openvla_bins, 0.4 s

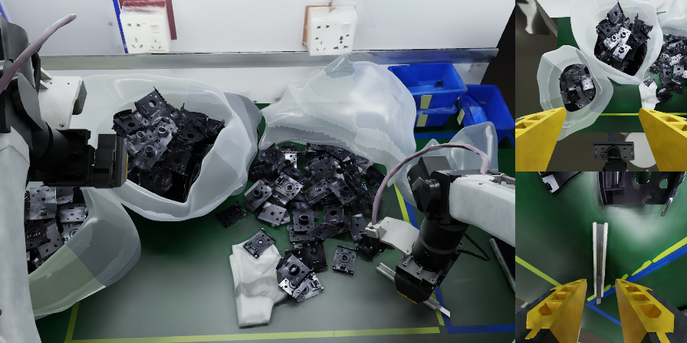R 267 185 825, 0 66 75, 63 -59 51, 37. L -235 -3 618, -3 20 98, 100 0 3, 94. Camera 776, 0 -65 -76

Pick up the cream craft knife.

128 136 137 128 128 127 96 128 128 128 128 128 128 255
